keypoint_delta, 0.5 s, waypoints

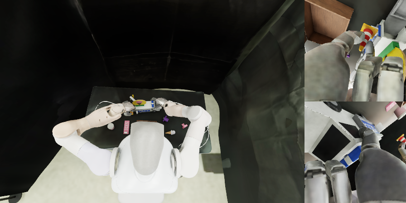R 29 1139 509, -58 81 -4, 9 1 -100, 73, tips -57 -57 202, -56 -147 200, -22 -78 98, -3 -80 91, 16 -86 80. L -155 1067 410, 6 100 -2, 46 -1 89, 9, tips -39 87 191, -38 104 191, -25 78 97, -3 80 94, 15 86 83. Camera 1219, 2 90 44, 100 -2 0

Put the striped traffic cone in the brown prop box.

R500500500501500481498500519t500500500i500500500 L590563416469500498466498522t500500500i500500500r500500500
